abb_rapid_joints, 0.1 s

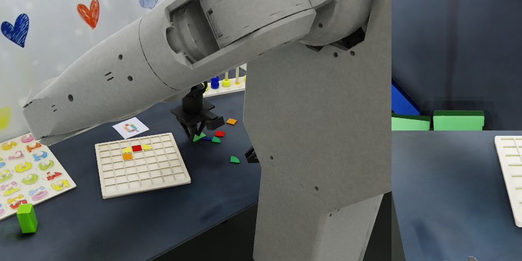R joints 41 -39 26 129 -1 -4 23, 190 -5 118, 38 86 -33, 91 -41 -1, 10. L joints 51 28 -89 -95 -40 -17 75, 441 -38 23, -1 -3 -100, -2 100 -3, 24. Camera -370 612 779, 63 -51 -58, -63 -78 0
T_ROB_R: MoveAbsJ [40.8,-38.9,26.1,128.8,-0.7,-3.6,22.8], vmax, fine, tool0;
T_ROB_R: g_MoveTo 10.3;
T_ROB_L: MoveAbsJ [51.0,27.9,-88.7,-94.6,-40.3,-16.6,74.8], vmax, fine, tool0;
T_ROB_L: g_MoveTo 23.7;

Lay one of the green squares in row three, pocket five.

T_ROB_R: g_MoveTo 10.4;
T_ROB_L: MoveAbsJ [54.0,32.6,-89.0,-98.4,-40.3,-25.1,74.5], vmax, fine, tool0;
T_ROB_L: g_MoveTo 19.9;
